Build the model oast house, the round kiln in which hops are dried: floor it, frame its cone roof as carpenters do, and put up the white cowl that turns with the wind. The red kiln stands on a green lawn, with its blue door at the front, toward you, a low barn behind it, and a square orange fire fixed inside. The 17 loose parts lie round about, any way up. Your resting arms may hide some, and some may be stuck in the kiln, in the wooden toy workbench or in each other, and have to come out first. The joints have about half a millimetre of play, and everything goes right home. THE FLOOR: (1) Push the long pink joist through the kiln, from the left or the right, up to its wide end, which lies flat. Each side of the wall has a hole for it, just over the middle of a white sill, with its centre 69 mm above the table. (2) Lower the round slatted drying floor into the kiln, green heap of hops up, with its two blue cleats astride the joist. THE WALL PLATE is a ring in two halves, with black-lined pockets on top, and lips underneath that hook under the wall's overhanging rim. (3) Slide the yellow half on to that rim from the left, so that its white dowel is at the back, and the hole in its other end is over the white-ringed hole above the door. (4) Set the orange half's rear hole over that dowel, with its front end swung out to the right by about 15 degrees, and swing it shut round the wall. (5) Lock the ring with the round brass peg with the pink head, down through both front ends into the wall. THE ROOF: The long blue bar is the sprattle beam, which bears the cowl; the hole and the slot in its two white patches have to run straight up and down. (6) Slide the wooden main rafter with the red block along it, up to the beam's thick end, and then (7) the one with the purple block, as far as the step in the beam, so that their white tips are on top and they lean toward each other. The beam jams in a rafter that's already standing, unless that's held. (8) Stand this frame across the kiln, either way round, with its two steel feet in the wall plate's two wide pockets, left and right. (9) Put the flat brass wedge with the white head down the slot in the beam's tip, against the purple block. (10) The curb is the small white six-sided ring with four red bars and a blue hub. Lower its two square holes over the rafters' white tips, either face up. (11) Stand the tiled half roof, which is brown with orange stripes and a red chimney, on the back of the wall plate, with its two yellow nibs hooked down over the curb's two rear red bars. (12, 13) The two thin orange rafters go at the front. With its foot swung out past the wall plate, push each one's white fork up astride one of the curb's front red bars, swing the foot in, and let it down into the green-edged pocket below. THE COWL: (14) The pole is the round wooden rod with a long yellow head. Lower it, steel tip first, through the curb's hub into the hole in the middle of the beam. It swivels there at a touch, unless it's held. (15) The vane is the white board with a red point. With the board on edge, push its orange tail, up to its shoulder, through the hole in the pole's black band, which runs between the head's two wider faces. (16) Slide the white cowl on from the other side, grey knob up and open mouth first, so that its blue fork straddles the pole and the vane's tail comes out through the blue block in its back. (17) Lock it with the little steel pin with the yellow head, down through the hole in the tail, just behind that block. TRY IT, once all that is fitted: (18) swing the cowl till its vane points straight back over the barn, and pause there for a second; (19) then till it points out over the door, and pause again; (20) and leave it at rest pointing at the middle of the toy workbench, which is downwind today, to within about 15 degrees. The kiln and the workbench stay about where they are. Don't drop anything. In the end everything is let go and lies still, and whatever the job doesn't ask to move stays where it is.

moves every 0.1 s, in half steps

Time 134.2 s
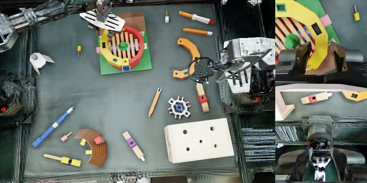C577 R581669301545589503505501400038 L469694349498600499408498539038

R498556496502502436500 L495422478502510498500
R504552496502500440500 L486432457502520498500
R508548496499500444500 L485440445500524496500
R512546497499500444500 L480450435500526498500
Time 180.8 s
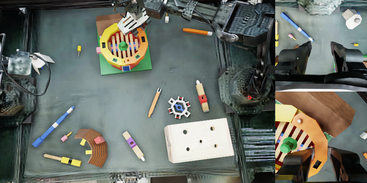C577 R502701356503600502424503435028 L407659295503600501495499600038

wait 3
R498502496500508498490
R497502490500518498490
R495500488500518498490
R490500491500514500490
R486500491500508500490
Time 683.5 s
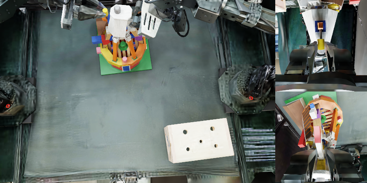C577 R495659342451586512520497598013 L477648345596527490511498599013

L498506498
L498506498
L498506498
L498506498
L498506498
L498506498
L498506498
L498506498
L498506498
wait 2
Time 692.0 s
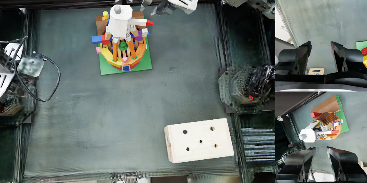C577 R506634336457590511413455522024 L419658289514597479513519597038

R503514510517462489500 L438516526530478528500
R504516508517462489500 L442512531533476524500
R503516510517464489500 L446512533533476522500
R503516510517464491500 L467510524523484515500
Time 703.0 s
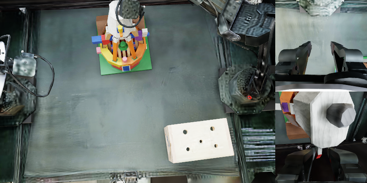C577 R482658363467594512594531517024 L408660294500600500495500600038

R500506498
R502504500
R502506500
R502506500
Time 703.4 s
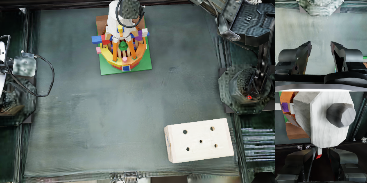C577 R482658363467594512594531517024 L408660294500600500495500600038

R500504498
R502504500
R508506500496508500500
R514504501494516500500
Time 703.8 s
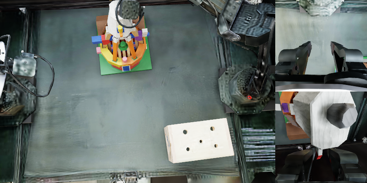C577 R482658363467594511594531516024 L408660294500600500495500600038

R518502501492522502500
R520492501492522504500
R526490504492526506500
R530488504490530505500
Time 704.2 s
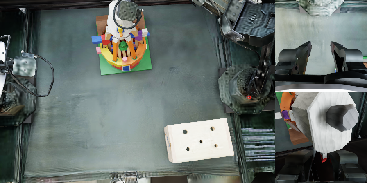C577 R484660362468594510595532502024 L408660294500600500495500600038

R534488504490536505500
R538490502488542505500
R540490500486544507500
R540488498486546507500
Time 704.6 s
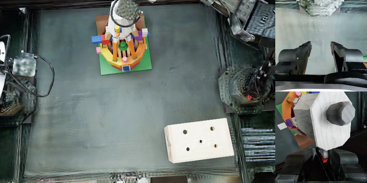C577 R489660361468594511591533474024 L408660294500600500495500600038

R540488494486546507500
R539492492486544505500
R537492490486544507500
R537494488486544507500
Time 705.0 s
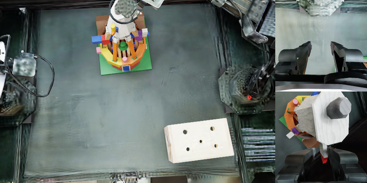C577 R495659359468594511579533449024 L408660294500600500495500600038

R533492486486544507500
R533494484486544505500
R529496480486544505500
R527496478486544505500
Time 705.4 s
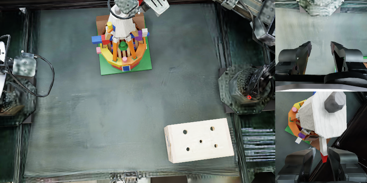C577 R499659357468594511564529429024 L408660294500600500495500600038

R523494475486544507500
R520494471486542507500
R518496471486542505500
R516498469486542505500
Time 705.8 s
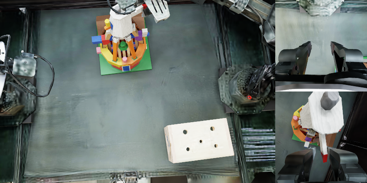C577 R503659352468594511537523410024 L408660294500600500495500600038

R512498469486542505500
R510498469486542505500
R508496468486542505500
R508498468486542505500
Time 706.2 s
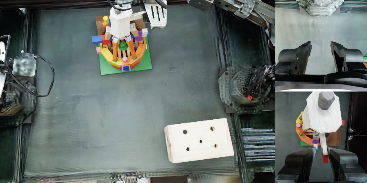C577 R504659346468594510511515402024 L408660294500600500495500600038

R504498468488542505500
R504500470488542505500
R500498470488540507500
R498498470486542507500
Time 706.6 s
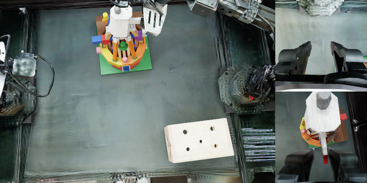C577 R504659341468594511484506401024 L408660294500600500495500600038

R496498472486542505500
R496500472486542505500
R494500472486540505500
R492498473488542505500
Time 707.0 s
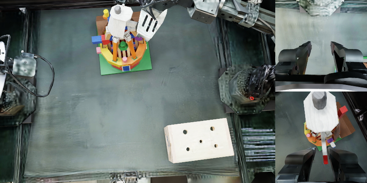C577 R503659336467594510459495409024 L408660294500600500495500600038

R489498475488542505500
R487498475488540505500
R483496477486540505500
R479498479486542505500
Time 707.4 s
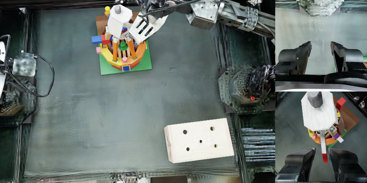C577 R501659331467594510436486424024 L408660294500600500495500600038

R477498481488542505500
R475502482488542503500
R471502484488540503500
R471502486486540503500
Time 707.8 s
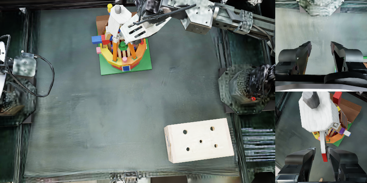C577 R497658327467594510419478445024 L408660294500600500495500600038

R469502488488542505500
R469502490488542505500
R471502490490534503500
R476502497492526504500
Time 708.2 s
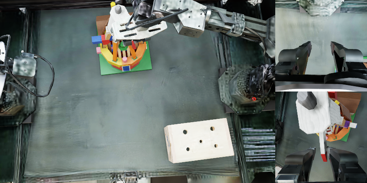C577 R493659325467594510410472466024 L408660294500600500495500600038

R478500499494522502500
R480500501494522502500
R486500501498514502500
R486502501498514502500
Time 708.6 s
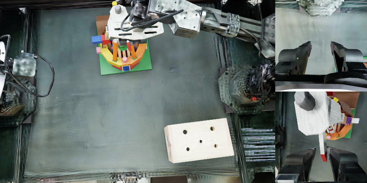C577 R490659324467594510407470480024 L408660294500600500495500600038

R482500501496518502500
R478502501494522502500
R480500501494522502500
R486502501498514502500
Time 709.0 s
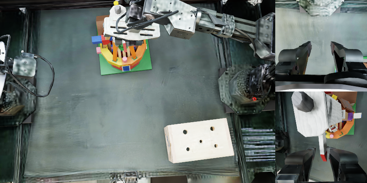C577 R488659323467594510406468493024 L408660294500600500495500600038

R492502504500506500500
R494500504
R494500506
R496500506
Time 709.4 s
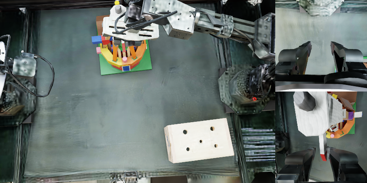C577 R487658323467594510405468494024 L408660294500600500495500600038

R498502504
R498502506
R496500506
R496500506
R498502504
R498502504
R498502504
R498502504
R498502504
R498502504
R498502504
R498502504
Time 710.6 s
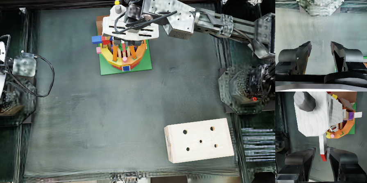C577 R487658324467594510405468494024 L408660294500600500495500600038

R498500504
R498500502
R498500502
hold
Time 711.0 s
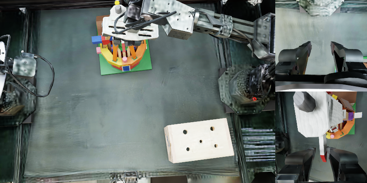C577 R487659324468594511405468494024 L408660294500600500495500600038

hold
hold
hold
hold
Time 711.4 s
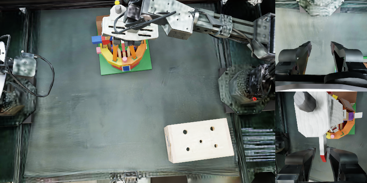C577 R487659324468594511405468494024 L408660294500600500495500600038

hold
hold
R506500500502492500500
R512500503506486498500
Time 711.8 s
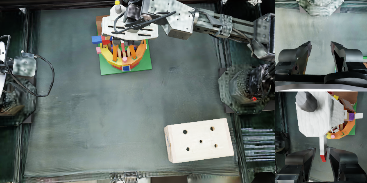C577 R487659324467594511406468493024 L408660294500600500495500600038

R516500501506480498500
R522498501506478498500
R526494504508476498500
R528494508508476498500
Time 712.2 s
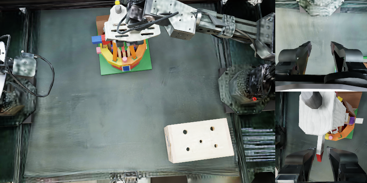C577 R489659324467594511407470477024 L408660294500600500495500600038

R533496512510470497500
R535496514512466497500
R531496514510468497500
R527496514508474498500
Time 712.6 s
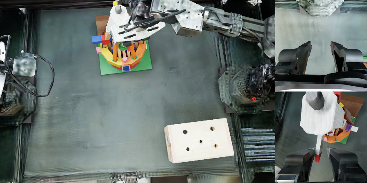C577 R493659325467594511414475456024 L408660294500600500495500600038

R525496512508478498500
R523496511508480498500
R523494509506480498500
R523496513506480498500
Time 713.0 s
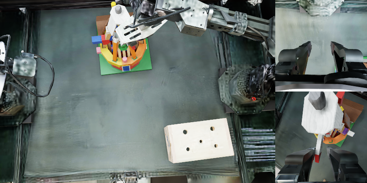C577 R495659327467594511420479443024 L408660294500600500495500600038

R521496513506480498500
R521498511506480498500
R517498509504488498500
R514498505
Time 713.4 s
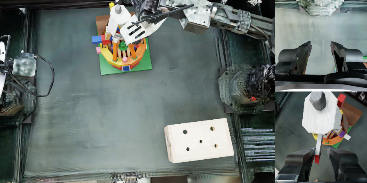C577 R497659328467594511426482435024 L408660294500600500495500600038

R510500503
R510500503
R510498503
R510498503
R510498503
R510498503
R510498503
R508498500
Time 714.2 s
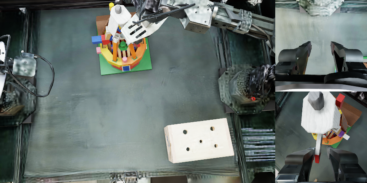C577 R498659329467594511426482435024 L408660294500600500495500600038

R506500500
hold
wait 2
R496500496498506502500
R492500494494514502500
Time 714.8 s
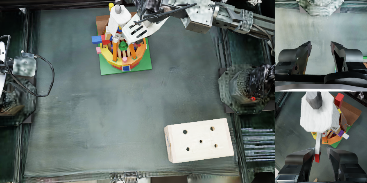C577 R498659329467594511425481437024 L408660294500600500495500600038

R492492492494516502500
R494486492496512502500
R496476492
R498470492
